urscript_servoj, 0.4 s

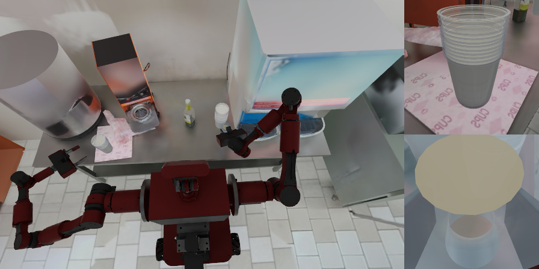R joints 27 83 -28 -134 43 80 128, 416 -223 189, 77 18 -61, 23 -97 0, 43. L joints 105 30 -108 -76 -143 70 93, 344 655 149, 63 -75 -17, -77 -64 0, 92. Camera -167 -42 1278, 46 -3 -89, -7 -100 0
servoj([0.4687, 1.4568, -0.4938, -2.3455, 0.7587, 1.3951, 2.2319]) # right
rq_move(136) # right
servoj([1.8329, 0.5202, -1.8844, -1.3225, -2.5011, 1.2257, 1.6227]) # left
rq_move(0) # left

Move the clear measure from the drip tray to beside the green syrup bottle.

servoj([0.3851, 1.7081, -0.3758, -2.0776, 0.8580, 1.4402, 2.1600]) # right
rq_move(167) # right
